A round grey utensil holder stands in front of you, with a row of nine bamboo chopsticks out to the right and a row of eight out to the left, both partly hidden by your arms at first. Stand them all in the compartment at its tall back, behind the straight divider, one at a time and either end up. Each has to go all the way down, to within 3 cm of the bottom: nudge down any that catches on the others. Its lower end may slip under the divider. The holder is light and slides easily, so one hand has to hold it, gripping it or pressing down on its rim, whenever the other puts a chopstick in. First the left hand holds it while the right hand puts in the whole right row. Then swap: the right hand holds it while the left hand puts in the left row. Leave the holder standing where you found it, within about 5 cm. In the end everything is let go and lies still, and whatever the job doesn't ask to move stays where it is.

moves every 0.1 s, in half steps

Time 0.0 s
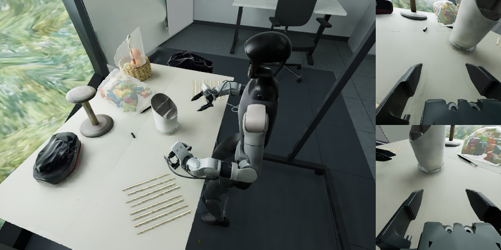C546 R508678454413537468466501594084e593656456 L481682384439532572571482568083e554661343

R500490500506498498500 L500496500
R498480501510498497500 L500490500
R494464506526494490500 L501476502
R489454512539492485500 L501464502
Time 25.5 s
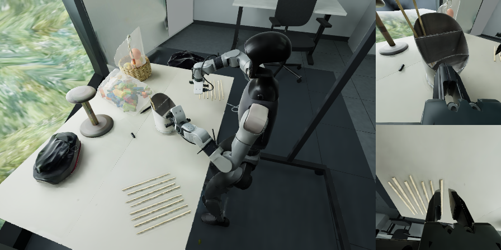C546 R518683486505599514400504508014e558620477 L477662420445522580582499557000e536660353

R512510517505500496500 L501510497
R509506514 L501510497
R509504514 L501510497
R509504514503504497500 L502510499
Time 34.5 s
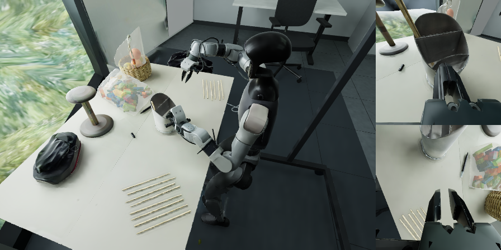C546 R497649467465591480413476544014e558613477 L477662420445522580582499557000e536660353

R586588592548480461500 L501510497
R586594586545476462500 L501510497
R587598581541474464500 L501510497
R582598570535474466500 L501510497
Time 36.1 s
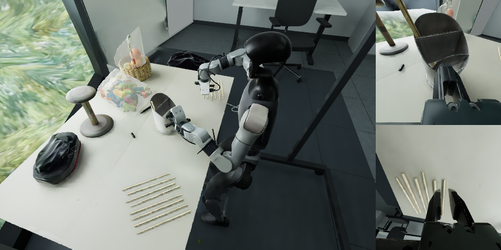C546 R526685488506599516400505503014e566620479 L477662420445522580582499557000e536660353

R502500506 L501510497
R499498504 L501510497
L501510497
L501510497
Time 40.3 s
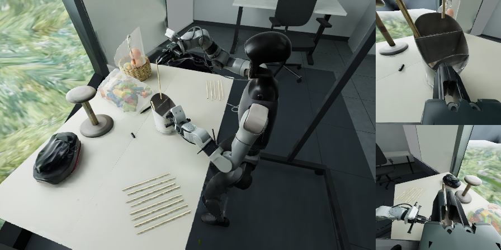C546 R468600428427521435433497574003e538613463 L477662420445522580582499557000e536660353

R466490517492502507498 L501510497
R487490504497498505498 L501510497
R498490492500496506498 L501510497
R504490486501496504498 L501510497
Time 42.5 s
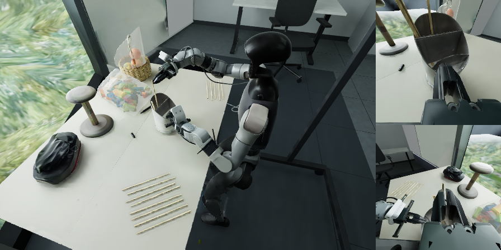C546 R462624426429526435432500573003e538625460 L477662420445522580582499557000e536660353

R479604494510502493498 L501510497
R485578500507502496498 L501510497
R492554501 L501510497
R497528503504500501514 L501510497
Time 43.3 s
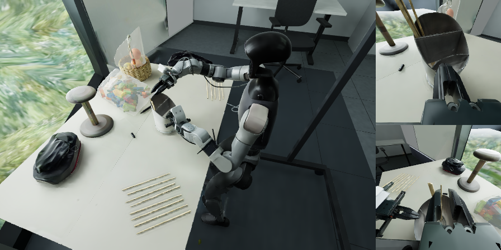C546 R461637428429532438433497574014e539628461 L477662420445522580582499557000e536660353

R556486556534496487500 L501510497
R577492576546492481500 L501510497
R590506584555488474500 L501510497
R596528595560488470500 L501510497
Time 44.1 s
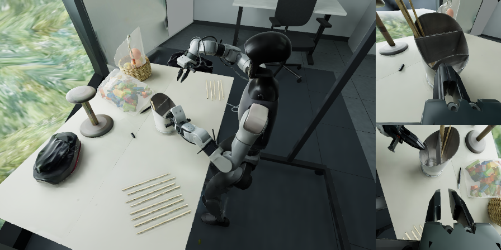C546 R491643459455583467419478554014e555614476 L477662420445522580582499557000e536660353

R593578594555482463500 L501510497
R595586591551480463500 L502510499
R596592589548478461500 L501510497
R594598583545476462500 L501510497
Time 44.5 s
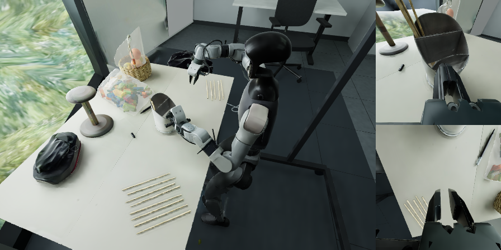C546 R508657474478597489408483536014e563613479 L477662420445522580582499557000e536660353

R595600579543474463500 L501510497
R590600572538472467500 L501510497
R585598567534470470500 L502510499
R572586553527472474500 L501510497
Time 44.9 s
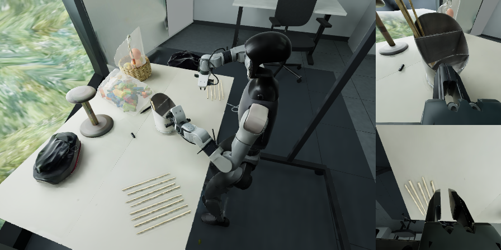C546 R524675484499600507401497517014e569616480 L477662420445522580582499557000e536660353

R560574544523476480500 L501510497
R543552535517486486500 L501508497
R531538526511490490500 L501510497
R518520517507496496500 L501510497
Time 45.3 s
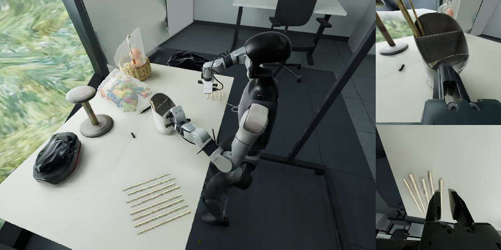C546 R530683488504599515400504506014e570618480 L477662420445522580582499557000e536660353

R513512513505500496500 L501508497
R510506511 L502510499
R510504511 L502510499
R508504512 L501508497
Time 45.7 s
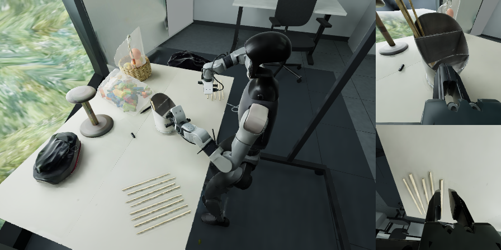C546 R530684488504599515400504505014e570618480 L477662420445522580582499557000e536660353

R508504512 L501510497
R507502510 L501510497
R506502504 L501508497
L501510497
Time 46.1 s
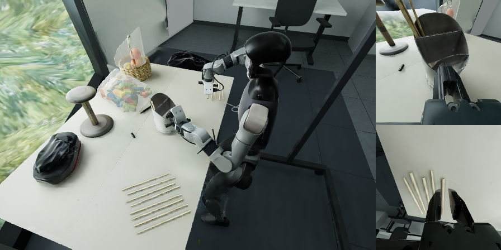C546 R531685489505599516400505506014e570618480 L477662420445522580582499557000e536660353

L501510497
L502508499
L501510497
L501510497
L501508497
L501510497
R501510502 L501510497
R503520501500496500500 L501508497
R500528500 L501510497
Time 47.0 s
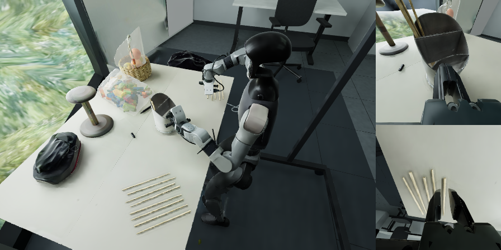C546 R532686490506598517400505506014e570619480 L477662420445522580582499557000e536660353

R499532496 L501510497
R499528496 L501508497
R499522498 L501508497
R499512498500500500486 L501510497
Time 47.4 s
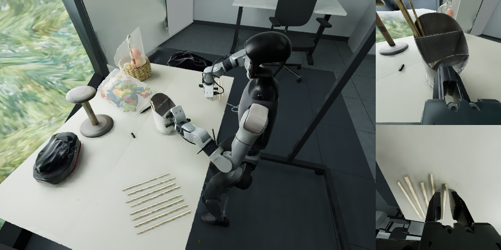C546 R532691489506598517400505505009e569621480 L477662420445522580582499557000e536660353

R497506499500500500486 L502508499
R499504496 L501508497
R499504496 L501508497
R499504496 L501510497
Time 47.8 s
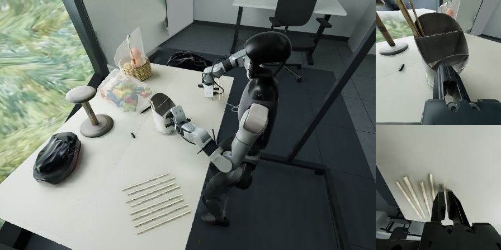C546 R532691490505598517400505505003e569621480 L477662420445522580582499557000e536660353

R495490491496500501498 L502508499
R491478486493500504498 L501508497
R483450468489506510498 L501510497
R477428455484510516498 L501508497
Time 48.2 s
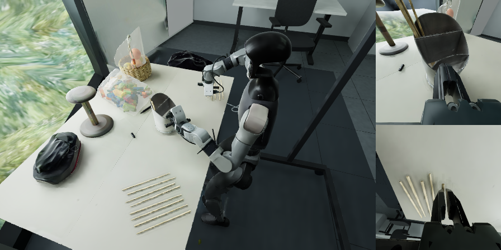C546 R530686487502599514400501507003e570619480 L477662420445522580582499557000e536660353

R468404433476514523498 L501510497
R465390417471516526498 L502508499
R460382403467516528498 L502508499
R461384399462514527498 L501510497
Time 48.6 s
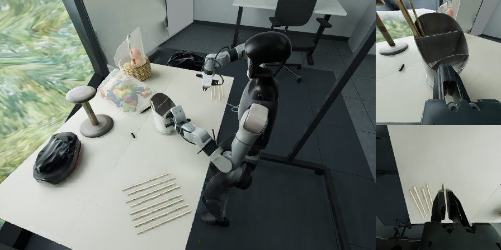C546 R523667474487599499402487517003e573612480 L477662420445522580582499557000e536660353

R459384400460514526498 L501510497
R460384402457516524498 L502508499
R456386403455516525498 L501510497
R455390401453514524498 L501510497
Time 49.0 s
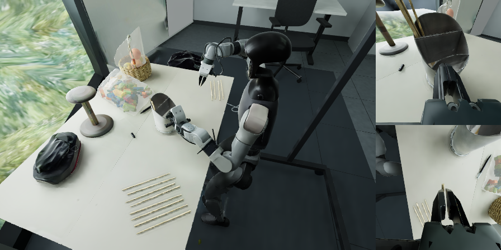C546 R515647457470593477407478530003e571608479 L477662420445522580582499557000e536660353

R450390405451514524498 L501508497
R448390410449514525498 L501510497
R442390418445516526498 L501510497
R438390419445518526498 L501508497
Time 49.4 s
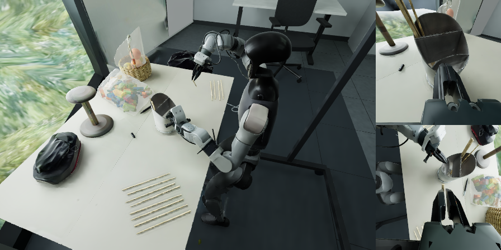C546 R504628441454576455415475545003e561608477 L477662420445522580582499557000e536660353

R431392423443518525498e424514474 L501510497
R427394429443516525498e422516466 L501510497
R415396443441518525498 L501508497
R407398454440520523498 L501510497
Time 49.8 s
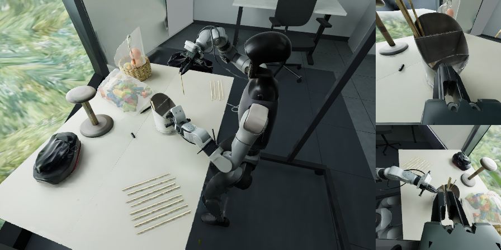C546 R490611428439550439423481561003e548611471 L477662420445522580582499557000e536660353

R398410472442518523498 L501510497
R393422486446516522498 L501508497
R401442511460514519498 L501510497
R414460526471512516498 L501510497
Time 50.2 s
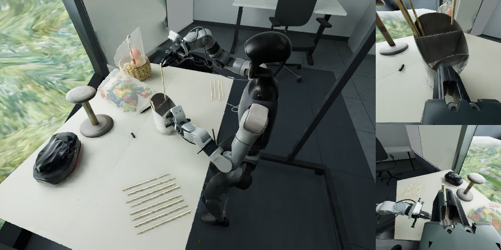C546 R471601426428524434432495573003e539613464 L477662420445522580582499557000e536660353

R443476527485506511498 L501508497
R465488515492502507498 L501510497
R487490504497498505498 L501508497
R498488492500496506498 L501510497
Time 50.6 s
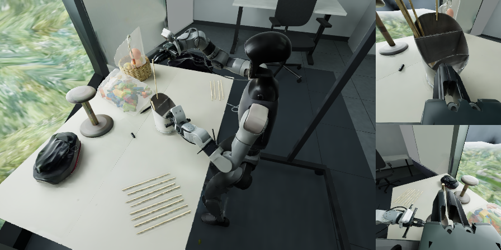C546 R465601431425518436435499576003e538612462 L477662420445522580582499557000e536660353

R503486489502496506498 L501510497
R504486486502496506498 L501508497
R504488486501496504498 L501510497
R504486486501496504498 L501510497
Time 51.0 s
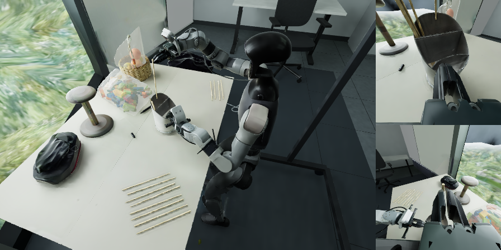C546 R465600430426518436434498575003e538612462 L477662420445522580582499557000e536660353

R505488490 L501508497
R504494492 L501510497
R503498495 L501510497
L502508499
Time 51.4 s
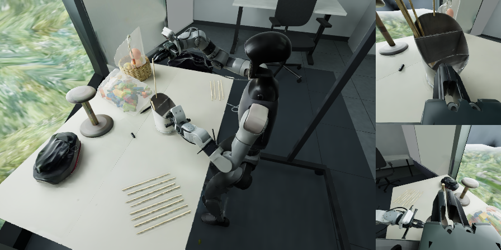C546 R465599429426517435433496575003e538612462 L477662420445522580582499557000e536660353

L501510497
L501510497
R500518500 L501508497
R500534500 L501510497
R494572494503500495498 L501510497
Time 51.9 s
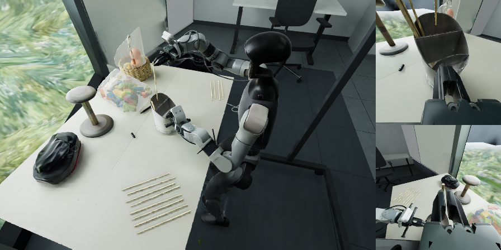C546 R465604429426519435433497575003e538616462 L477662420445522580582499557000e536660353

R486596488506500492498 L501510497
R480614483510500491498 L501510497
R474620485511500490498 L501510497
R476610491510500493498 L501510497
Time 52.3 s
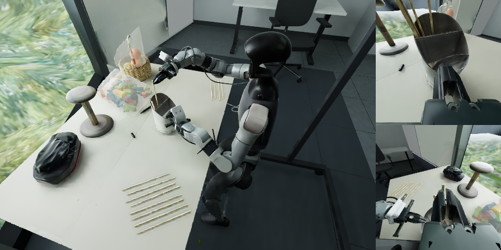C546 R462625426429527435432500574003e538625461 L477662420445522580582499557000e536660353

R480602496509502495498 L501510497
R487574500506502498498 L501508497
R492548501 L501510497
R494522502503502501514 L502510499
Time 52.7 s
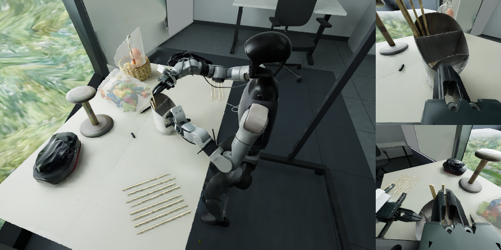C546 R460637425429530436433499574005e538630459 L477662420445522580582499557000e536660353

R497510503503502501512 L501510497
R507500510506500498508 L501508497
R516494518510498497500 L501510497
R540488540520496491500 L501508497
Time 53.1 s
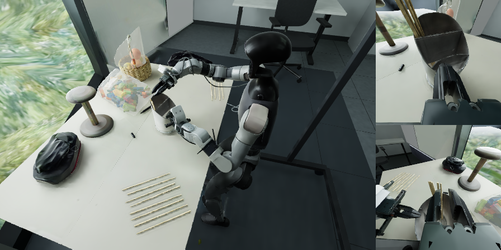C546 R462637428430534437433497574014e539628461 L477662420445522580582499557000e536660353

R560482554530492488500 L501508497
R583488570544488481500 L501510497
R598502576551484475500 L501508497
R607522583558484471500 L501510497
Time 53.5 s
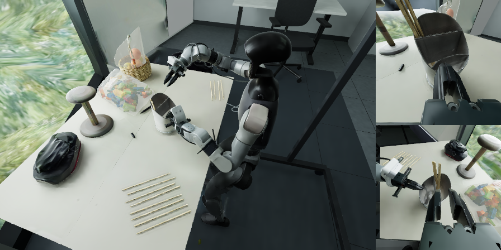C546 R476635441439557445427486566014e547620470 L477662420445522580582499557000e536660353

R606536588559484468500 L501510497
R605550586559482466500 L501508497
R604558586557482467500 L501510497
R603566585555480468500 L501510497
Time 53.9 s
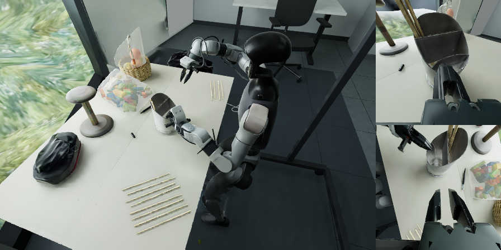C546 R496643457458583463416481551014e558613477 L477662420445522580582499557000e536660353

R602572583555480468500 L502508499
R601582579552478466500 L501510497
R599586578550478467500 L501510497
R597592574546476466500 L501508497
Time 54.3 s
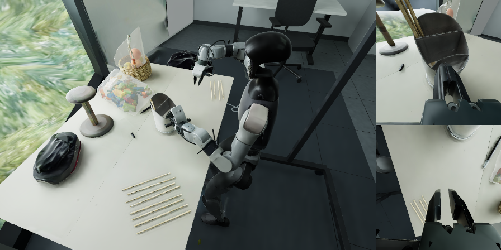C546 R514657470481597487407486534014e568612480 L477662420445522580582499557000e536660353

R597596572545474469500 L501508497
R590600565539472471500 L502508499
R583598562536472474500 L501510497
R567586550529476480500 L501510497
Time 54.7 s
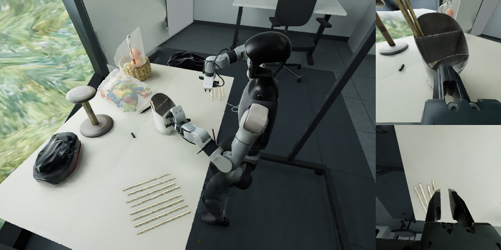C546 R531675479500600506401499515014e573614480 L477662420445522580582499557000e536660353

R556574545524480484500 L502508499
R538552534518488490500 L501510497
R527536525512492492500 L501510497
R514518517507496496500 L501510497
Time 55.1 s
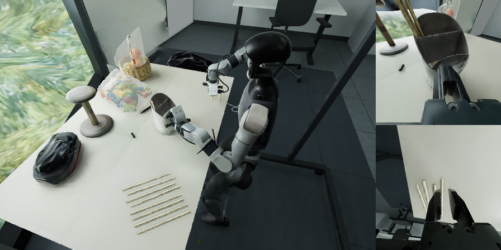C546 R537683483505599515400504506014e575616480 L477662420445522580582499557000e536660353

R508508512 L501510497
R506504511 L501510497
R506504511 L501510497
R506504511 L502510499
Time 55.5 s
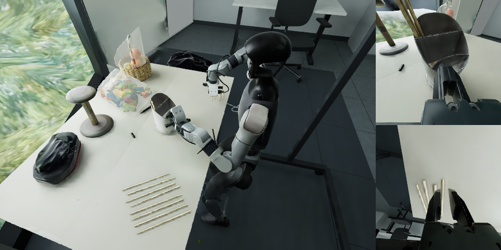C546 R537684483506599515400505505014e575616480 L477662420445522580582499557000e536660353

R506504511 L501508497
R504502507 L501508497
R502500506 L501510497
L501510497
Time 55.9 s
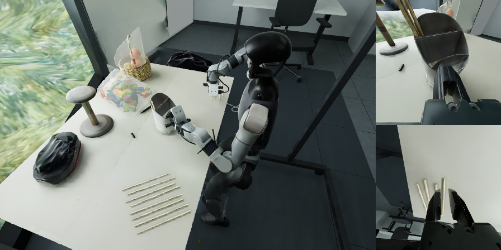C546 R538684484506599516400506506014e575616480 L477662420445522580582499557000e536660353

L501508497
L501510497
L501510497
R501510502 L502508499
R499522503 L501510497
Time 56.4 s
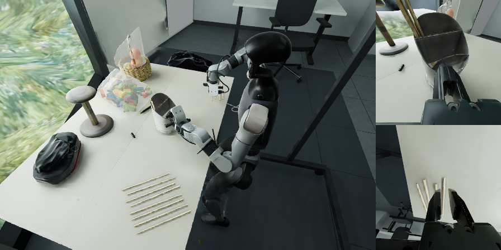C546 R537685484506599516400505506014e575617480 L477662420445522580582499557000e536660353

R498530501 L501510497
R500532500 L501508497
R503526501 L501510497
R503522501 L501508497
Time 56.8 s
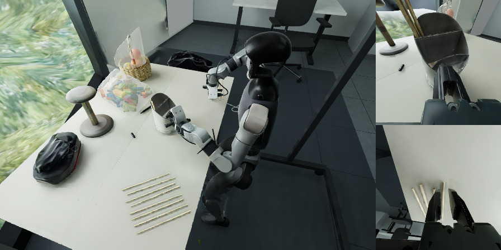C546 R537690485506599516400505506014e573619480 L477662420445522580582499557000e536660353

R502514499500498500486 L501508497
R501508497500498500486 L501510497
R503504497 L501508497
R503504497 L501510497
R504502499 L501510497
R504504499 L501508497
R500490494498502501498 L501510497
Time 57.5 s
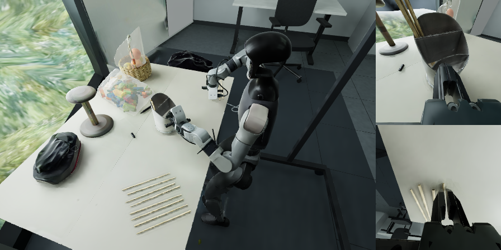C546 R537691485505598517400504506003e573619480 L477662420445522580582499557000e536660353

R497478490495502504498 L501510497
R485450473489504510498 L501508497
R469426457484508516498 L501510497
R458402434477510520498 L502510499
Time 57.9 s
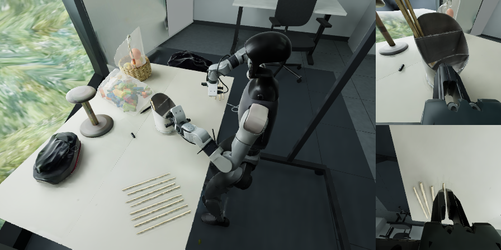C546 R534682481499599512400498509003e575615480 L477662420445522580582499557000e536660353

R455390418469510522498 L501508497
R452382408466510524498 L501510497
R452382404461512523498 L501508497
R450382405459512524498 L501508497
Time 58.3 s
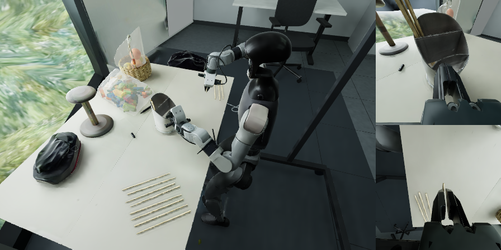C546 R524662466483598493403485518003e575610480 L477662420445522580582499557000e536660353

R451384407457514522498 L501510497
R448386405455512523498 L501508497
R447386406452512522498 L501508497
R444386411450514522498 L501510497
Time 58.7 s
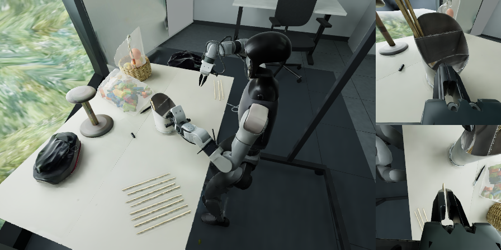C546 R514642450468590470407477529003e569608479 L477662420445522580582499557000e536660353

R441388414449516523498 L501508497
R434388420445518524498 L501508497
R431388423444518522498 L502510499
R427388429442518523498 L501508497
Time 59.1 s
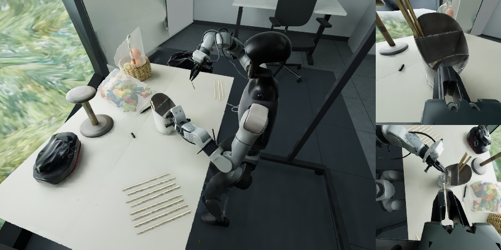C546 R502624435452572449415476546003e557608476 L477662420445522580582499557000e536660353

R422390435440518523498e423514464 L501508497
R413394446438520524498e426520459 L501508497
R407394454439520526498 L501510497
R398408478443522525498 L502510499
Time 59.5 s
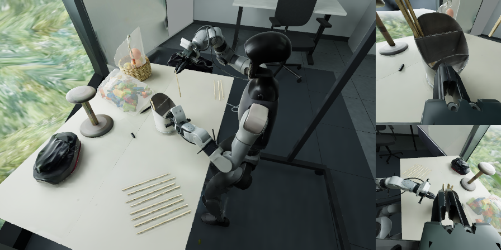C546 R485608425438544435424486563003e544612469 L477662420445522580582499557000e536660353

R395416488447518524498 L501508497
R403436512458516520498 L501510497
R416456525469512516498 L501508497
R445472524483506514498 L501508497
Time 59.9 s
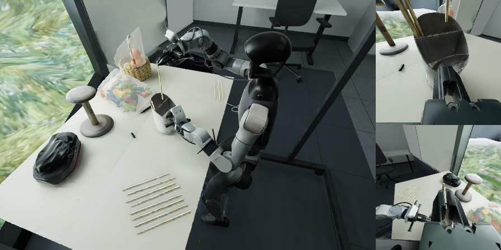C546 R468601429427522435433497574003e538613463 L477662420445522580582499557000e536660353

R468480512490502509498 L501508497
R489484499496498508498 L501510497
R501482489500494506498 L501510497
R505480484500494506498 L501510497
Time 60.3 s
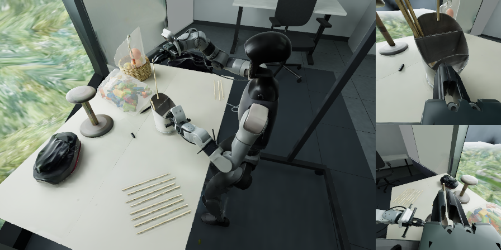C546 R465601431425519436435498576003e538613462 L477662420445522580582499557000e536660353

R505484484502494506498 L501510497
R505480484500494506498 L501510497
R507480483500494506498 L501510497
R506486487501496504498 L501510497
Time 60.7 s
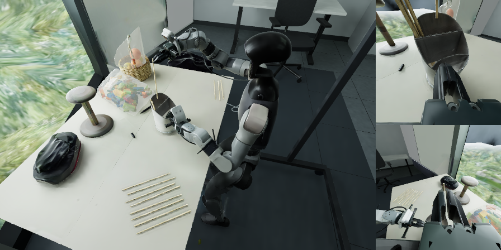C546 R465600430426518436434497575003e537613461 L477662420445522580582499557000e536660353

R505490490 L501510497
R503494495 L501508497
L501510497
L502508499
L501508497
R499518498 L501510497
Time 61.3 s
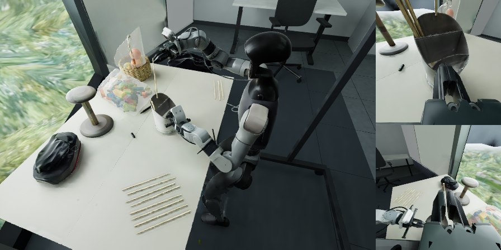C546 R465600429426518435434496575003e537613461 L477662420445522580582499557000e536660353

R497534497 L502508499
R489572493503498495498 L501508497
R482598489506500492498 L501510497
R475620487509500489498 L501508497
